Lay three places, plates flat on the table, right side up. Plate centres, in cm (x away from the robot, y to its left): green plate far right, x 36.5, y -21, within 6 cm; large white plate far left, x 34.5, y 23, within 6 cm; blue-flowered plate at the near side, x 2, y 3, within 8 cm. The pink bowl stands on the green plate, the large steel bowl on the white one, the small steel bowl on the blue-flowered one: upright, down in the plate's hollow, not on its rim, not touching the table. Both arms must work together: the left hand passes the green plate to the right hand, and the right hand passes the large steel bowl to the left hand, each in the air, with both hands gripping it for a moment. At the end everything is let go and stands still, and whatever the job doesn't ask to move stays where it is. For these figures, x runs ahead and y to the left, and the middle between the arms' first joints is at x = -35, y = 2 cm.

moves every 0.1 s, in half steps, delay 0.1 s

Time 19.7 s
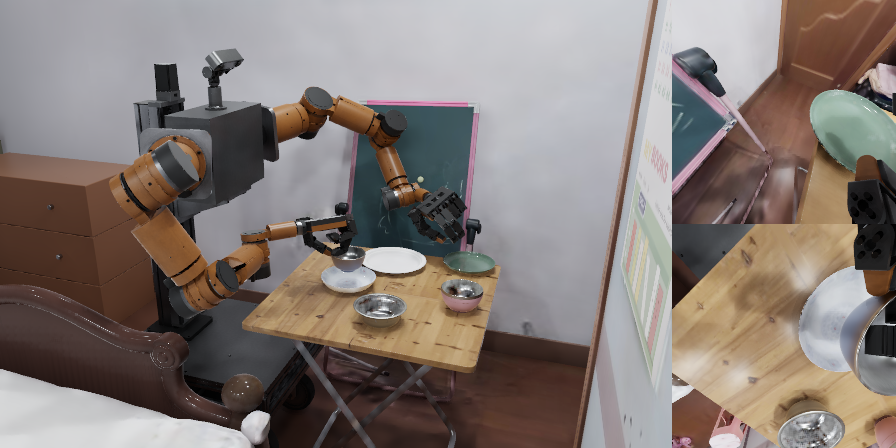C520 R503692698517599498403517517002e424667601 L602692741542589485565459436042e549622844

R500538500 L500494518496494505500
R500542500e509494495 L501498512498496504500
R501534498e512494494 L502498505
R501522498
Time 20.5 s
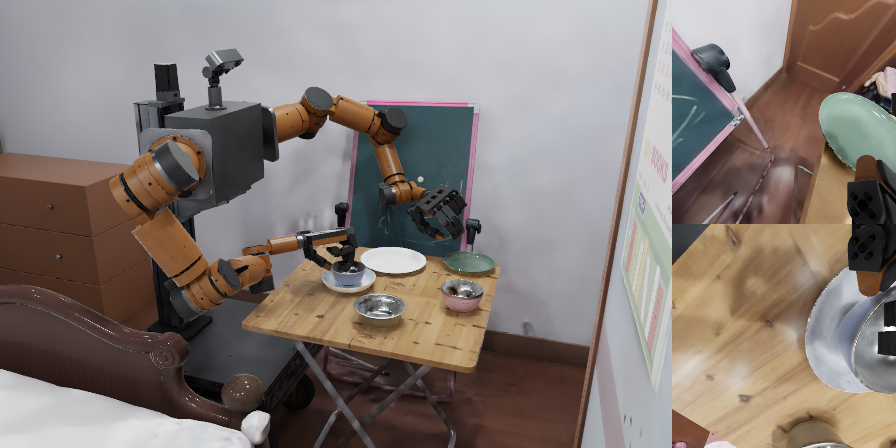C520 R503701698517598497403517516027e425666601 L603691744541590485568459440042e549621848

R497490501
R493482501
R490468502
R488456501
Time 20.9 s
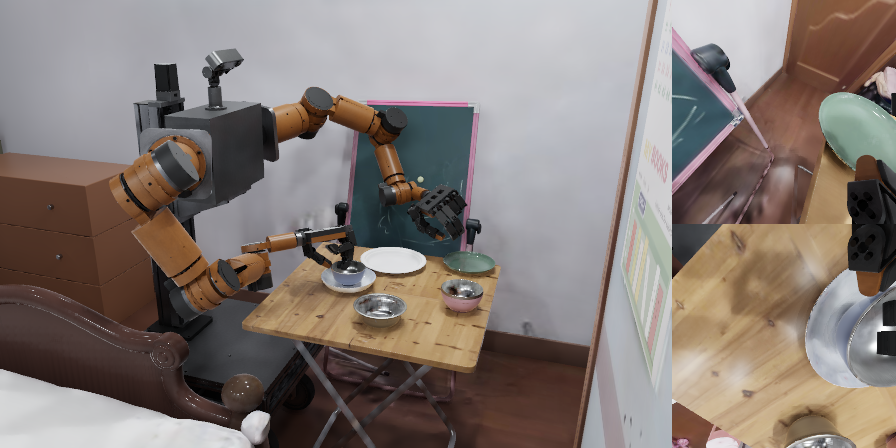C520 R502697698517598496403518516026e425666599 L603691744541590485568459440042e549621848

R501448489501492494515
R511446477500486487515e526480446
R533452454497482479500
R548458441496474471500
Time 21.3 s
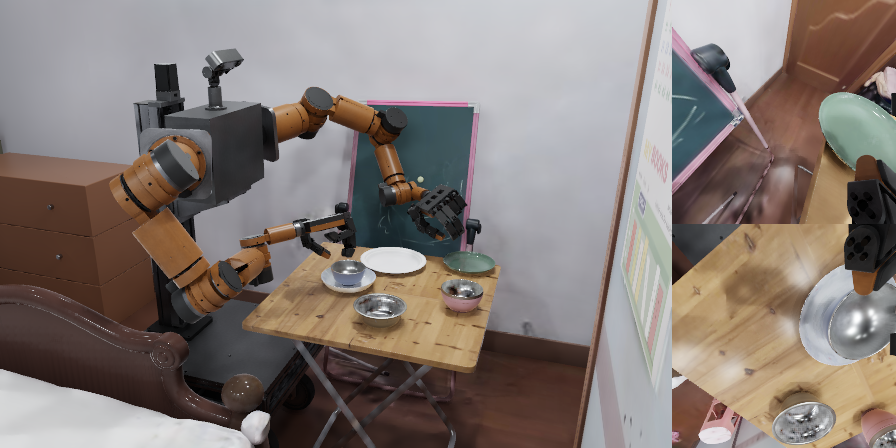C520 R504686694527596499404527506041e430661589 L603691744541590485568459440042e549621848

R556462429495472469500
R561464423494472466500
R566464421492472465500
R565466424490472464500
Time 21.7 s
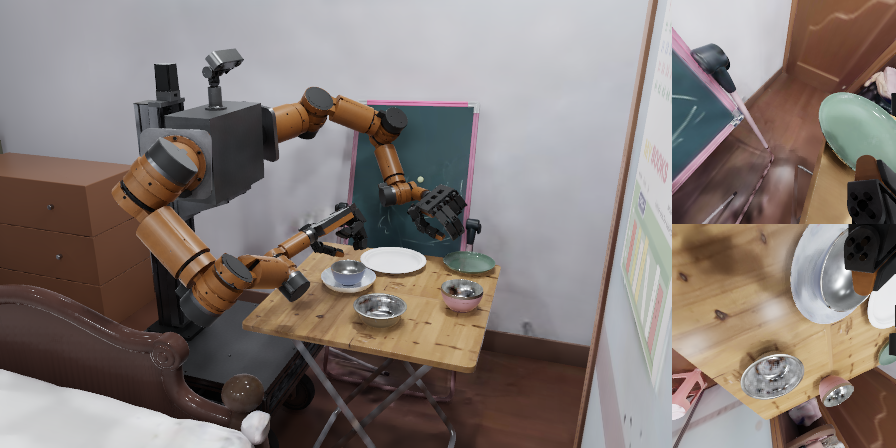C520 R516677679548587507414549483041e439645569 L603691744541590485568459440042e549621848

R557468432491476467500
R551472440493478472500
R538478456497482479500
R528484469496488485500e503494499
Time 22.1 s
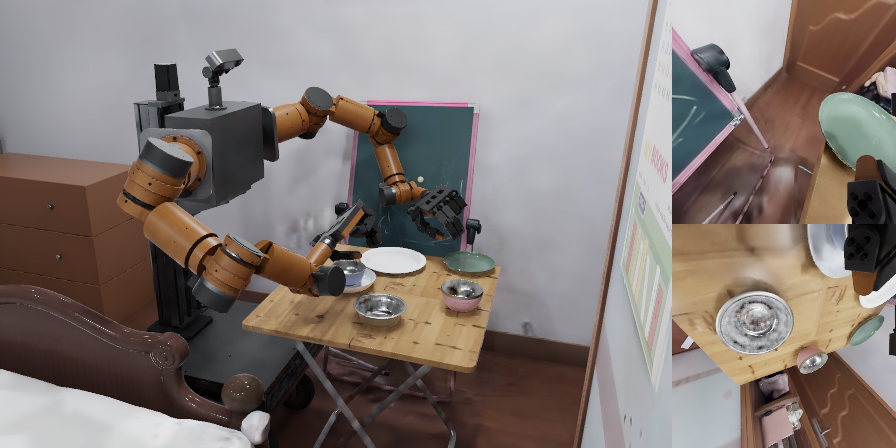C520 R526671667564576514431565468041e445633563 L603691744541590485568459440042e549621848

R515492483497494492500e493508497
R508496493
hold
hold
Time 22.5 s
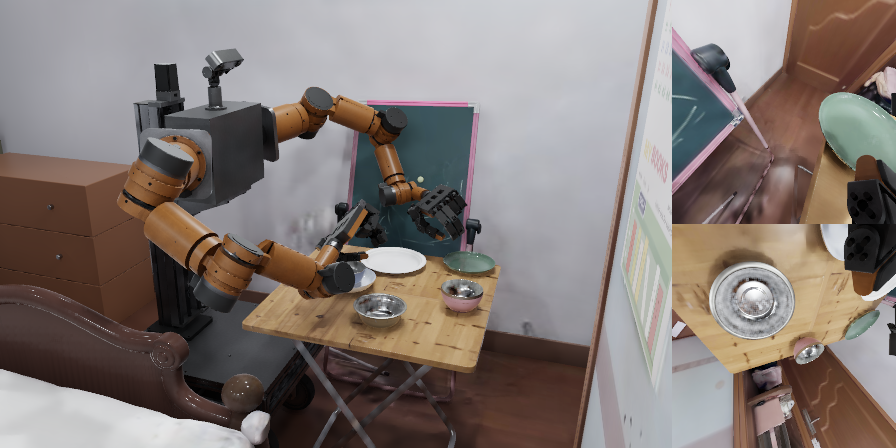C520 R528670665566574515434566465041e445632563 L603691744541590485568459440042e549621847

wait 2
L499508502
L499516502
L499534502
L499548502
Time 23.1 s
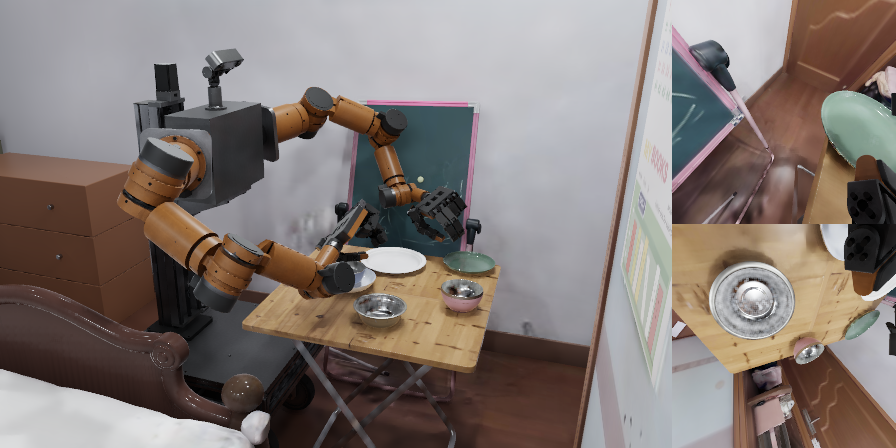C520 R528670665566574515434567465041e445632563 L603695744541590485569459440042e548624845

L503554499
L506554496
L508544493
L510532489
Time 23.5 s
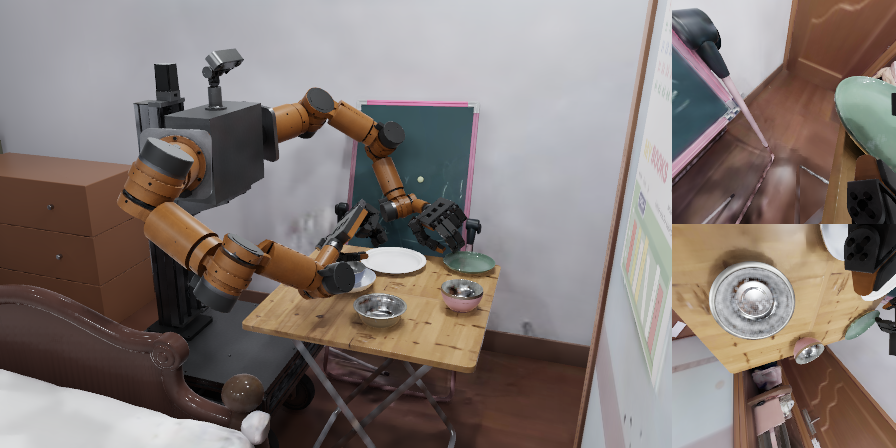C520 R528670665566574515434567465041e445632563 L604706744541590485569459440042e544634838

L510522487500500500482
L510518489500500500482
L507512494501500498485
L502510496501500498485
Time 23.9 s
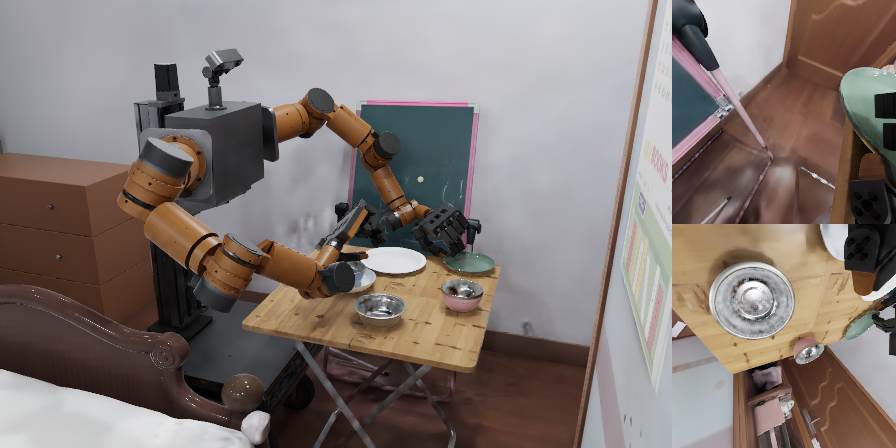C520 R528670665566574515434567465041e445632563 L606709742541590485568459440005e540640830

L501506498500500500496
hold
hold
hold
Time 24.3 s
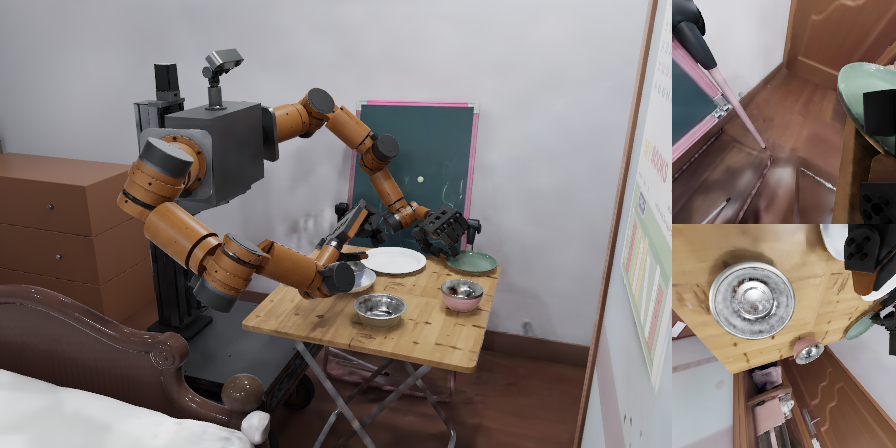C520 R528670665566574515434567465041e445632563 L607710741541590485569459440000e539641829

L500492500
L500486500
L502472501
L502460501
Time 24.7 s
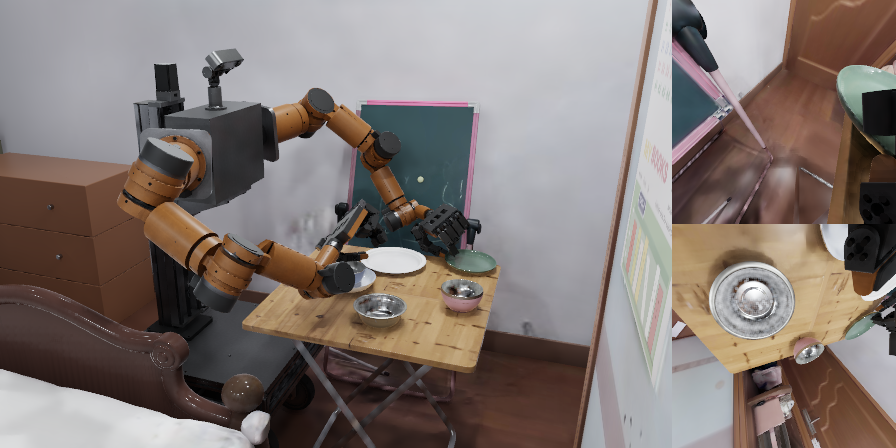C520 R528670665566574515434567465041e445632563 L606707741541590486568459439000e542637833

L502450501
L502444501
L504450502
L502458501
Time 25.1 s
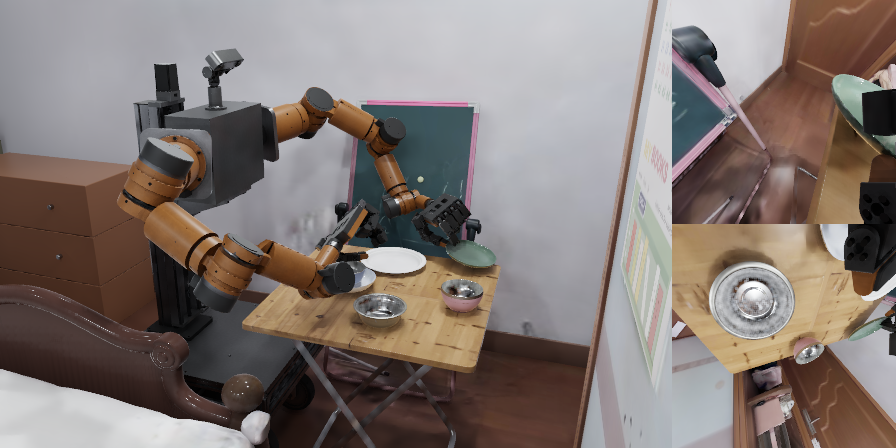C520 R528670665566574515434567465041e445632563 L606696741541590486568459440000e547628840

L502476501
L502490501
hold
hold
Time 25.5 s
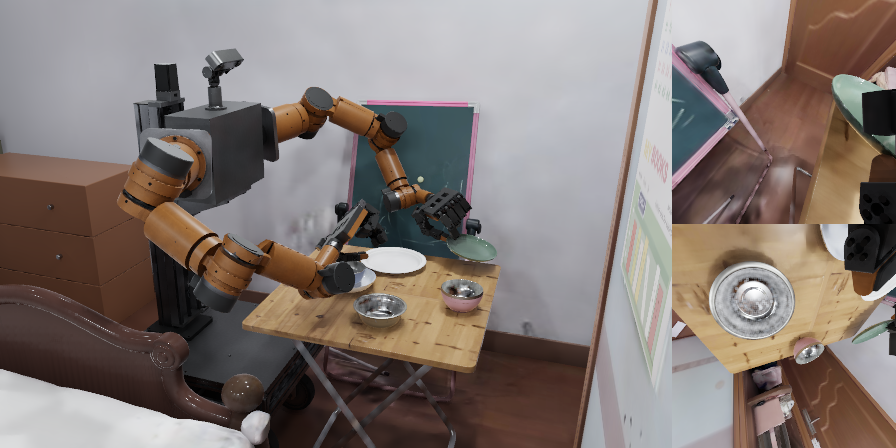C520 R528670665566574515434567465041e445632563 L606693741541590485568459440000e548624843

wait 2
L494498490500502500500
L486496482498504499500
L472494465496512498500
L460492450496516498500
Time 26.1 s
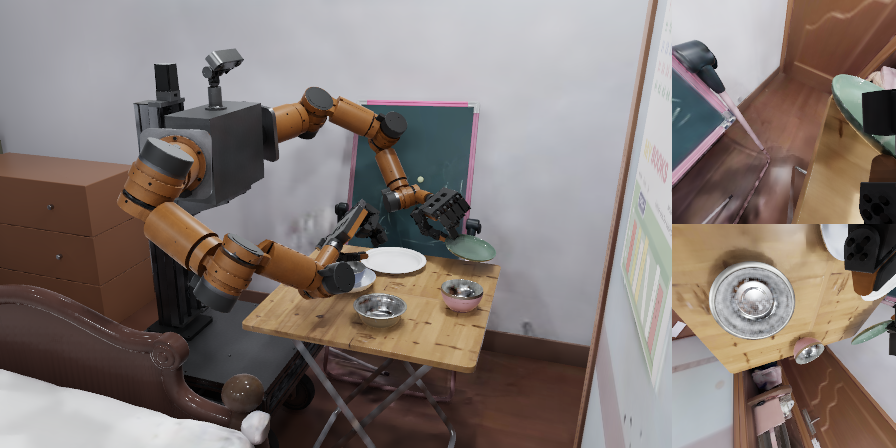C520 R528670665566574515434567465041e445632563 L603692737540590482565458437000e548625840

L448490438495518497500
L440488431495522497500
L435488432495524497500
L434488433493524497500
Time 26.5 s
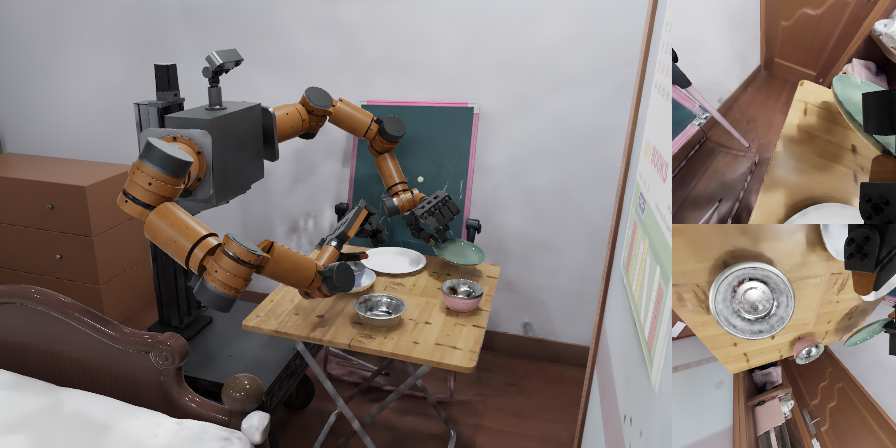C520 R528670665566574515434567465041e445632563 L590690723538588472553454429000e547627832

L433488437494524495500
L429486440495524496500
L426484441495524497500
L425484444493524497500
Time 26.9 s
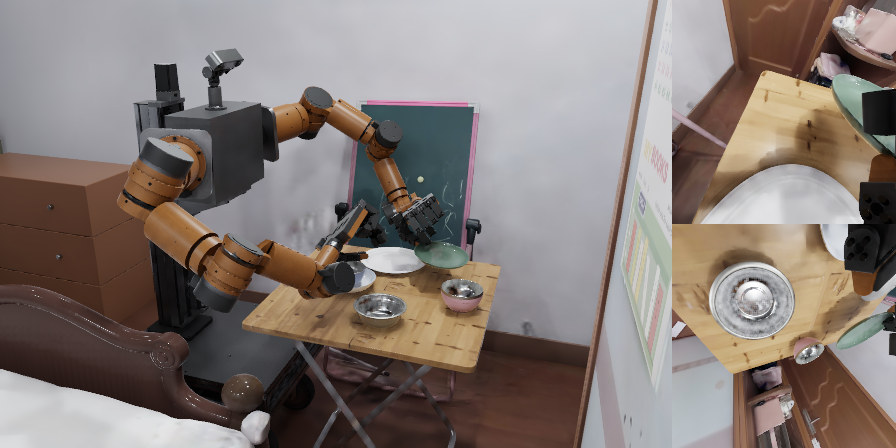C520 R528670665566574515434567465041e445632563 L574687709534586461538449423000e543630821

L423486448493524497500
L421486451495526497500
L425484458495524497500
L428484461494522495500
